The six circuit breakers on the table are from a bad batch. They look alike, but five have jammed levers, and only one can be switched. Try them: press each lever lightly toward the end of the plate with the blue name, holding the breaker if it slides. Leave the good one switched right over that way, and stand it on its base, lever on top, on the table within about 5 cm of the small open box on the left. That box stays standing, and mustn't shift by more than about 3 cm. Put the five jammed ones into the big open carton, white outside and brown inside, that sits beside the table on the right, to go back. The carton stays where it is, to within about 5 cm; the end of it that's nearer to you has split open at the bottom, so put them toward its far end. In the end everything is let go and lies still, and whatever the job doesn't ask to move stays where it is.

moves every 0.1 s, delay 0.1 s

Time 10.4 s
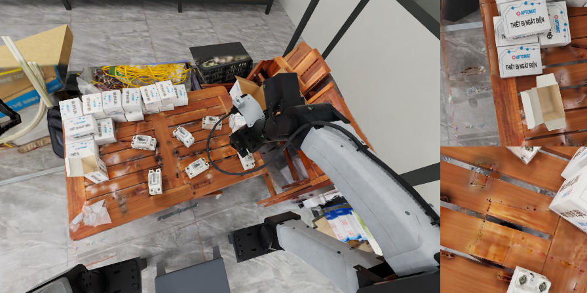C562 R534616319477589539581495559088 L417572291489588547597499524098

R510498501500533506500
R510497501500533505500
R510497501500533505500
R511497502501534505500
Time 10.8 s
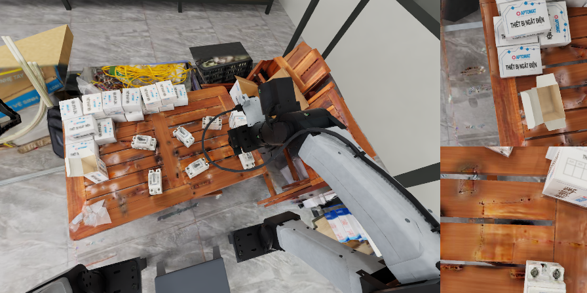C562 R534617319483589541593502535088 L417572291489588547597499524098

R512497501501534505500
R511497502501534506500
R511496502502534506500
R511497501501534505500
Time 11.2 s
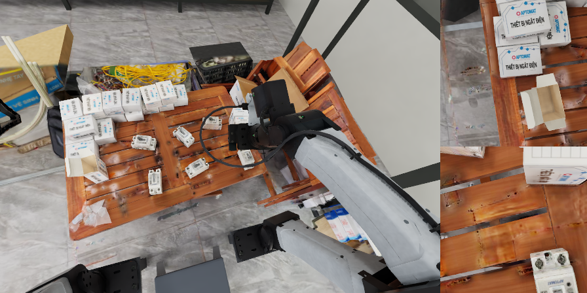C562 R535618318490590543599508508088 L417572291489588547597499524098

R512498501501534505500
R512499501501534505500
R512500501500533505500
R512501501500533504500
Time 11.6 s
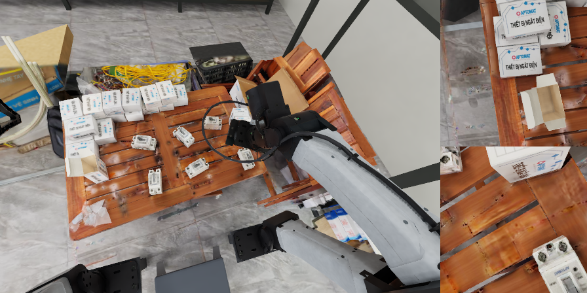C562 R536619318496590543597514480088 L417572291489588547597499524098

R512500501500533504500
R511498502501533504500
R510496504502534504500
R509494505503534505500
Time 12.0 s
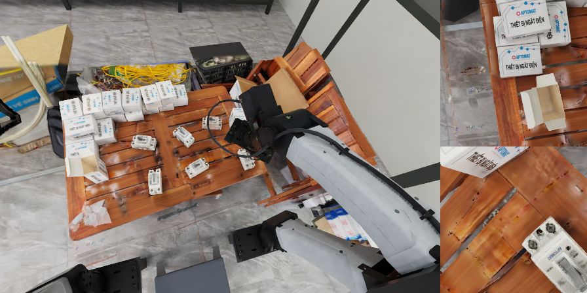C562 R538622316504592538587516453088 L417572291489588547597499524098

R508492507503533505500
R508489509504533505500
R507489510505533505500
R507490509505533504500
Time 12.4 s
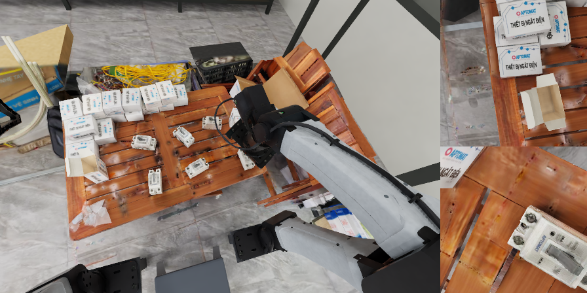C562 R539624315509594533569518430088 L417572291489588547597499524098

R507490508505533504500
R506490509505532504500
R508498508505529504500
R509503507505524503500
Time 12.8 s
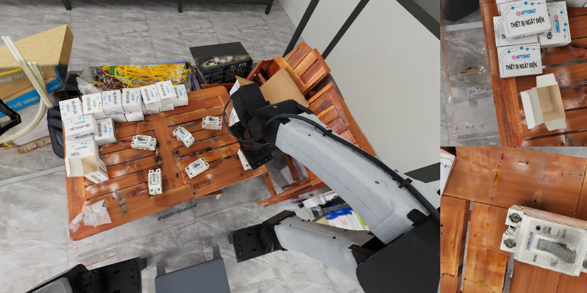C562 R539625315513595528546519413088 L417572291489588547597499524098

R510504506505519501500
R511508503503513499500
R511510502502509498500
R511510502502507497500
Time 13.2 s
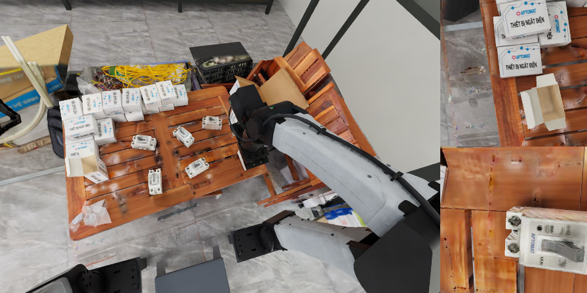C562 R539628315513595528536522409088 L417572291489588547597499524098

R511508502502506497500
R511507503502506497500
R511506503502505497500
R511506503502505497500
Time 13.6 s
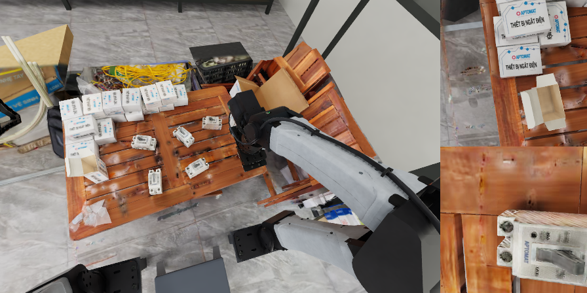C562 R539631315513595528535522409088 L417572291489588547597499524098

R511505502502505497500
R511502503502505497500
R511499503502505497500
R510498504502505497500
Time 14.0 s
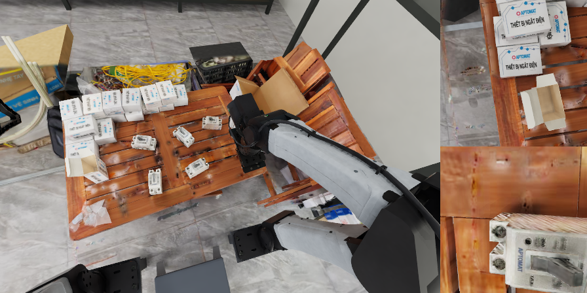C562 R539633315513595528535522409088 L417572291489588547597499524098

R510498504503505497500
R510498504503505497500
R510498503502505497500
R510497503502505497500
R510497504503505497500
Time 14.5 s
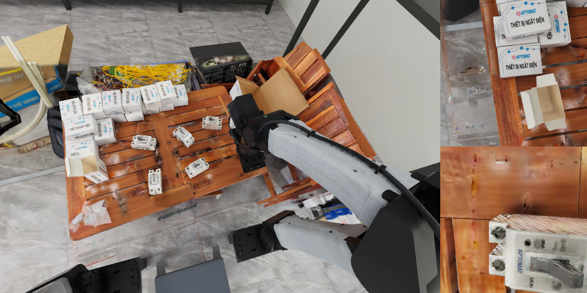C562 R540634315513595528535522409088 L417572291489588547597499524098

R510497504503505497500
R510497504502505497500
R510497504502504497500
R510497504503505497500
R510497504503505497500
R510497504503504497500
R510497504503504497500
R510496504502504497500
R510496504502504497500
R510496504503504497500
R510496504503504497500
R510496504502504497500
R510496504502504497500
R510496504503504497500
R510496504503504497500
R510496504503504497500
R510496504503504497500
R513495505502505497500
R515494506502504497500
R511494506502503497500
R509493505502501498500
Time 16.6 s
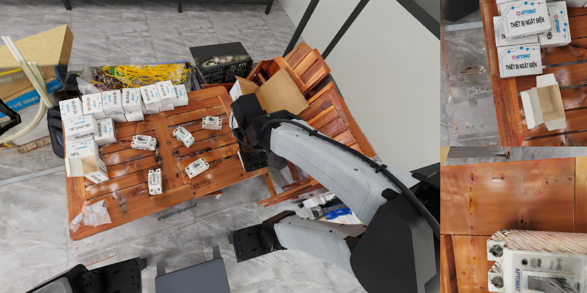C562 R543633316515595528531522408088 L417572291489588547597499524098

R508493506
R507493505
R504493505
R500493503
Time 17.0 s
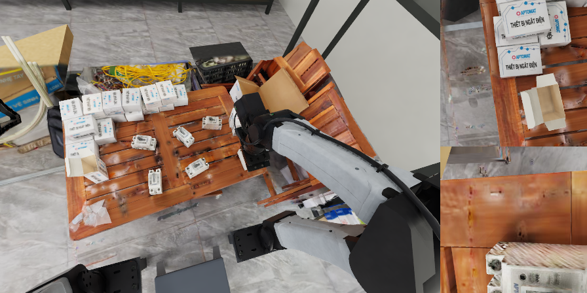C562 R544633316516595527531522407088 L417572291489588547597499524098

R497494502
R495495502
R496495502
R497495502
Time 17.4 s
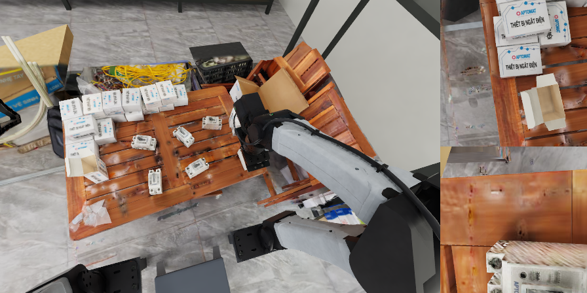C562 R543633316516595528532522408088 L417572291489588547597499524098

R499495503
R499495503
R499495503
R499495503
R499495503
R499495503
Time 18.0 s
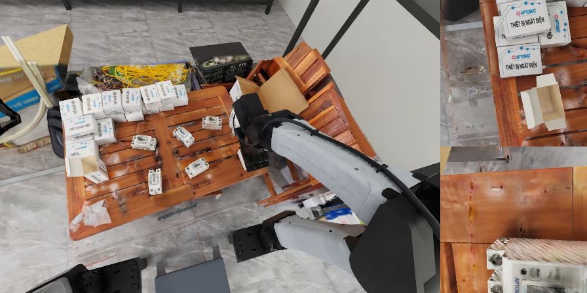C562 R543633316516595528532522408088 L417572291489588547597499524098

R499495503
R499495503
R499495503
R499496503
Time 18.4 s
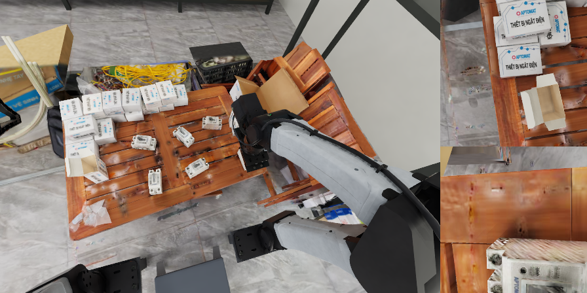C562 R543633316517594528531522408088 L417572291489588547597499524098

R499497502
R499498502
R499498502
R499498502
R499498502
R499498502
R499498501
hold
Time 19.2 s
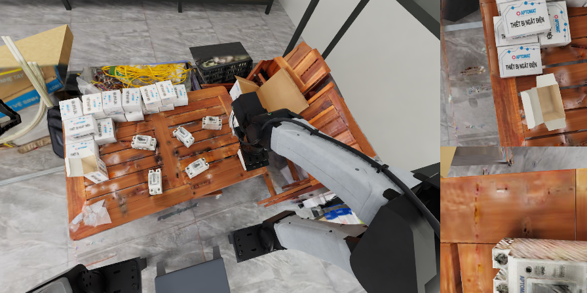C562 R543632317517594529531523408088 L417572291489588547597499524098

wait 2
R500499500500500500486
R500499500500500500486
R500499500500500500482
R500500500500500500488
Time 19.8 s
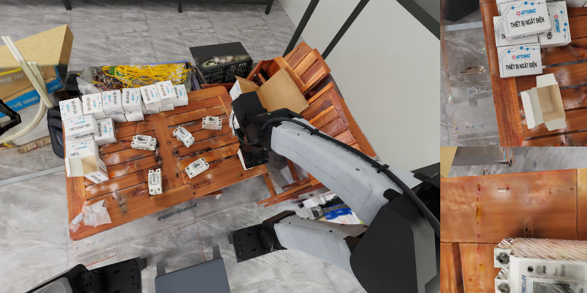C562 R543632317517594529531523408068 L417572291489588547597499524098

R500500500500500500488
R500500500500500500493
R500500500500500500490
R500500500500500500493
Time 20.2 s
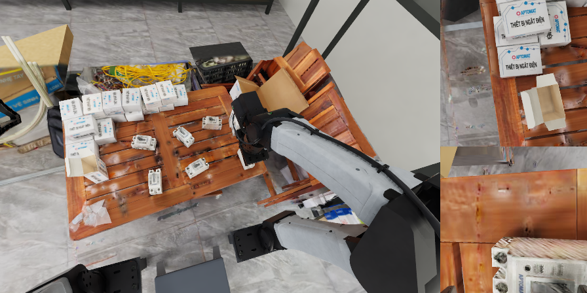C562 R543632317517594529531523408053 L417572291489588547597499524098

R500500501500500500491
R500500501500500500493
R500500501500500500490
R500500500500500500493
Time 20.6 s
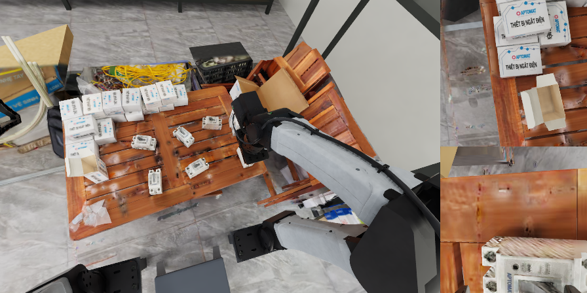C562 R543632317517594529531523408041 L417572291489588547597499524098

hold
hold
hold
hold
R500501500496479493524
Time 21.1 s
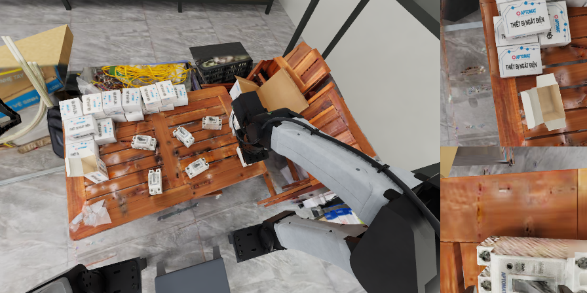C562 R543632317517594529531523408038 L417572291489588547597499524098

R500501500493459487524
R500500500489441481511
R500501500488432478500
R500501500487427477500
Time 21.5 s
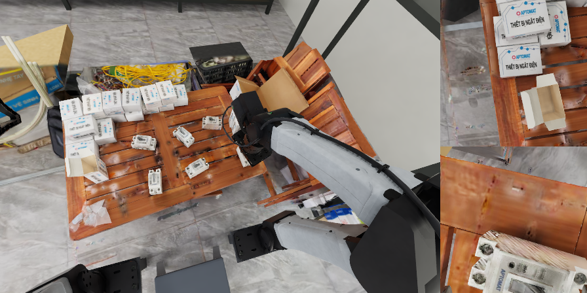C562 R543632317517594529569509429061 L417572291489588547597499524098

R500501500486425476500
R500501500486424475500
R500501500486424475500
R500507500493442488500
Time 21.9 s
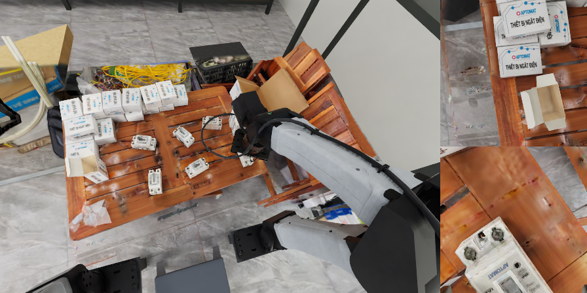C562 R543632317517594529598484492061 L417572291489588547597499524098

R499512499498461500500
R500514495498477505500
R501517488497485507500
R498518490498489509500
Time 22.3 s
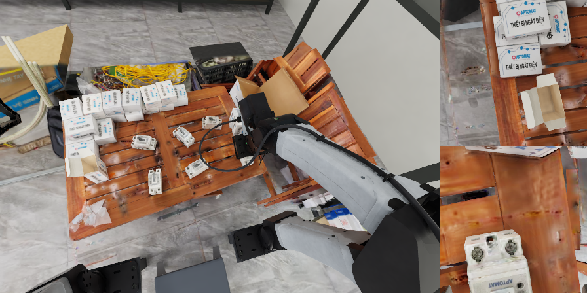C562 R543633319508593535596483522061 L417572291489588547597499524098

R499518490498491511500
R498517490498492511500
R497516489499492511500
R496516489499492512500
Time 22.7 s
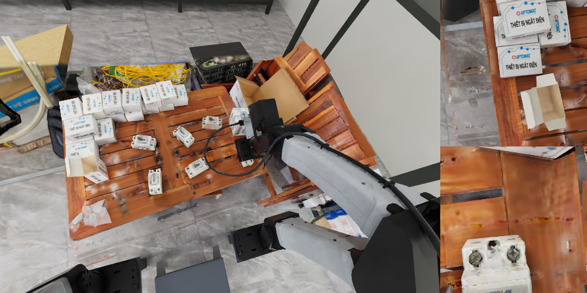C562 R544637319499593538596491526061 L417572291489588547597499524098

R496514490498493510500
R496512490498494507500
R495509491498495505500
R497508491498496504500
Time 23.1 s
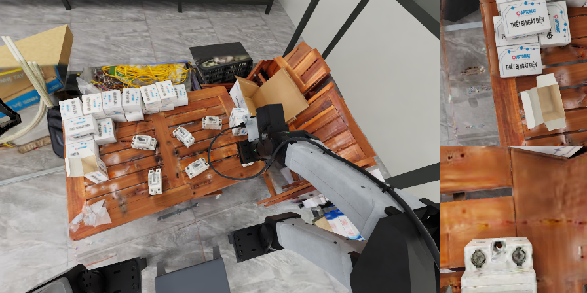C562 R543638318492592538595496530061 L417572291489588547597499524098

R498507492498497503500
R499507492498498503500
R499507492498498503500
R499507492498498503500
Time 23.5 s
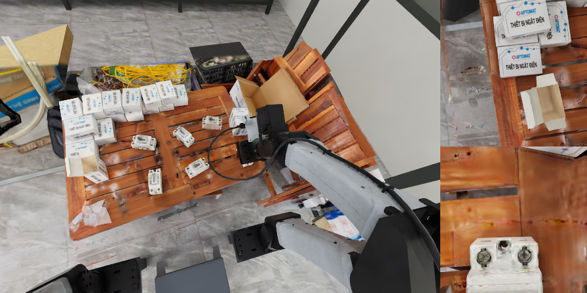C562 R543638318491592538595497531061 L417572291489588547597499524098

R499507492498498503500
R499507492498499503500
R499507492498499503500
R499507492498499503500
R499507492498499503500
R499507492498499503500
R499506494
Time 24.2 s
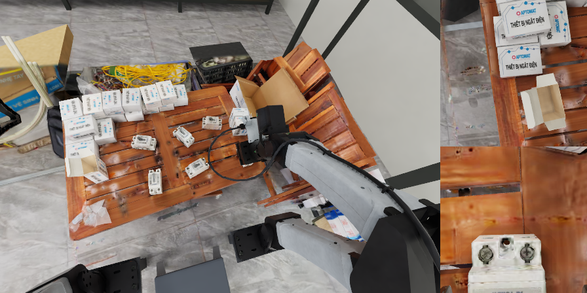C562 R543639317489592537595498531061 L417572291489588547597499524098

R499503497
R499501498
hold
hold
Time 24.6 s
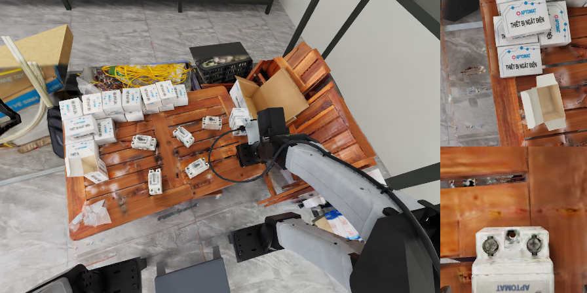C562 R543640316488592536595500531061 L417572291489588547597499524098

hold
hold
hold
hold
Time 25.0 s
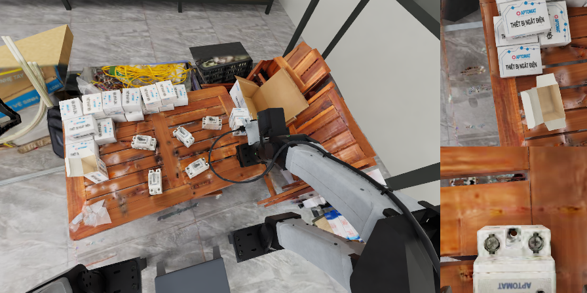C562 R543640316488592536595500532061 L417572291489588547597499524098

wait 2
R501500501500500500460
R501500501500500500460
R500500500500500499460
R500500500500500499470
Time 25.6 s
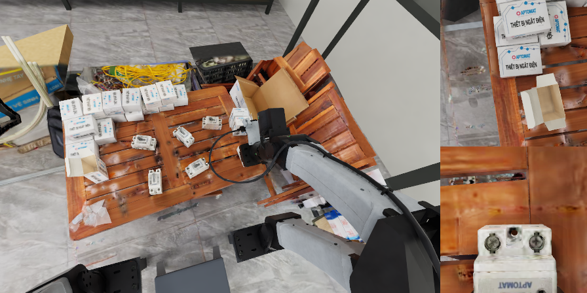C562 R543640316488592536595500532030 L417572291489588547597499524098

R500500500500500500470
R500500500500500500470
R500492501
R500485501
R500469506502500499490
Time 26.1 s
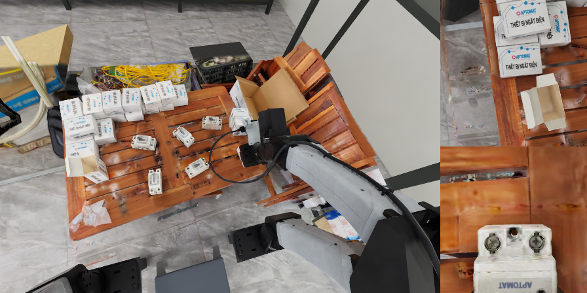C562 R543640314488593534595500532030 L417572291489588547597499524098

R500455515505501500490
R501439527509502500490
R504431531510503500490
R508436543510503499490
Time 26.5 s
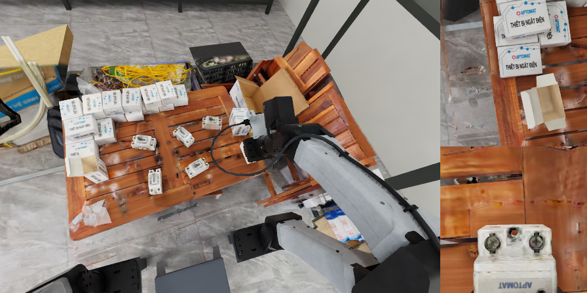C562 R544626317489593536595500530030 L417572291489588547597499524098

R512443553510503499490
R513465554507502498490
R512483549504501498490
R511492546503501498490
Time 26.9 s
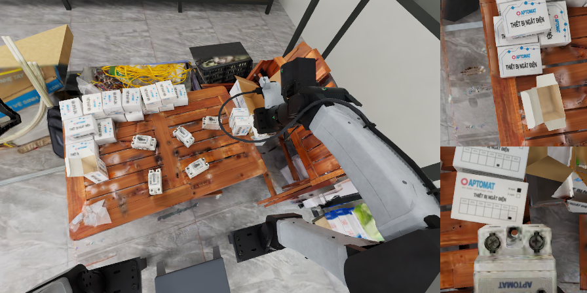C562 R548613333491590543596497527030 L417572291489588547597499524098

R507492535503500499490
R506492536504500499490
R507494541505500499490
R509496549505501499490
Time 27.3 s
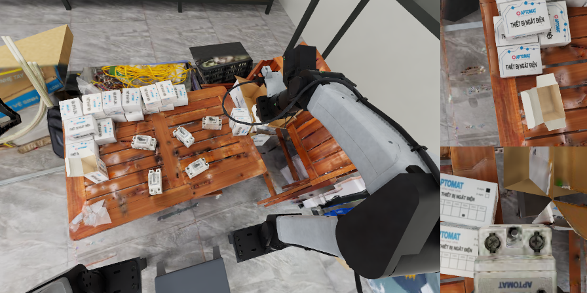C562 R551613344492589546597495525030 L417572291489588547597499524098

R507497536504501500490
R507496536504501500490
R508495541505501500490
R510496550505501500490
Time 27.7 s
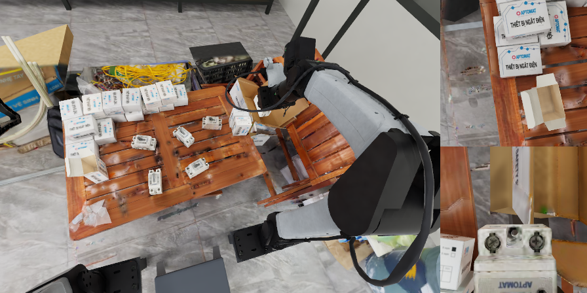C562 R554614355494587548597494524030 L417572291489588547597499524098

R507498536503501500490
R506499536504501500490
R507498541505501499490
R510498550505501499490
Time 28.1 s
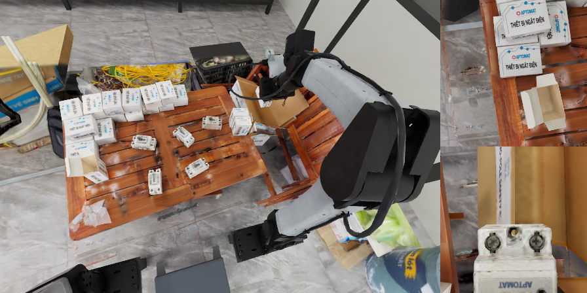C562 R556616366494586551597493522030 L417572291489588547597499524098

R508499536503501499490
R508503535504501499490
R508506539505501499490
R511510547505502499490
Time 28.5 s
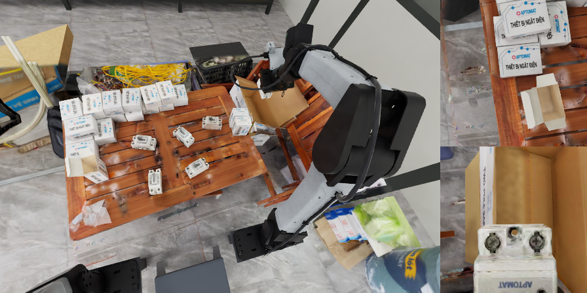C562 R559617377496584554597492521030 L417572291489588547597499524098

R508510533
R508514531
R508515534503501500490
R510521540504501500490
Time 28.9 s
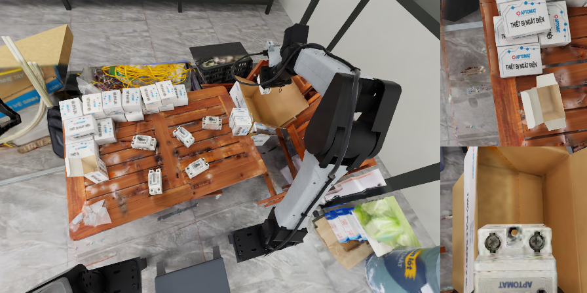C562 R562623387497583555598491519030 L417572291489588547597499524098

R507518528
R505523523
R504524526
R505530530
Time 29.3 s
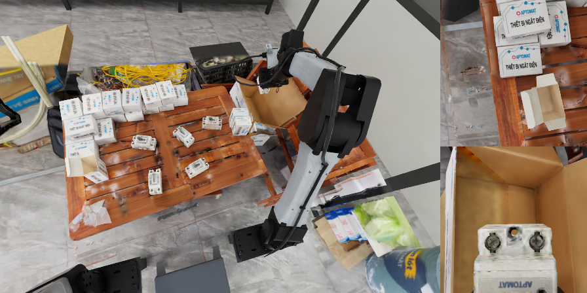C562 R564631394497583556598491519030 L417572291489588547597499524098

R504525521
R504528518
R504528522
R505533525
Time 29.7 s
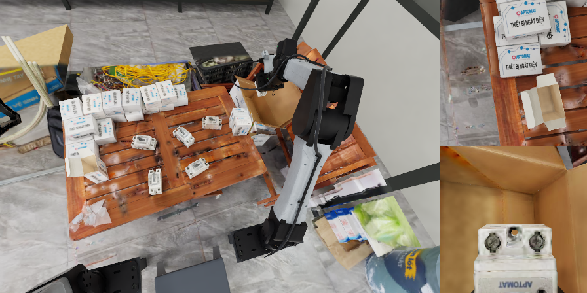C562 R566641399497583556598491519030 L417572291489588547597499524098

R504528517
R503531516
R502530521
R502535524
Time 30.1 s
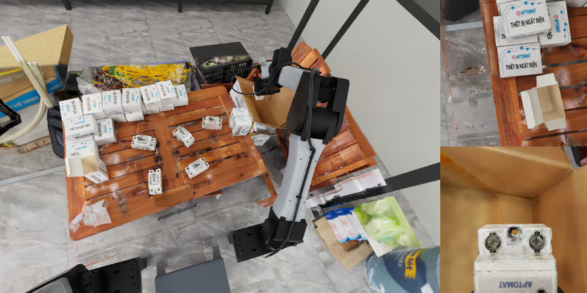C562 R567652403497583556598491519030 L417572291489588547597499524098

R502529516
R501531514
R500527517
R500526519
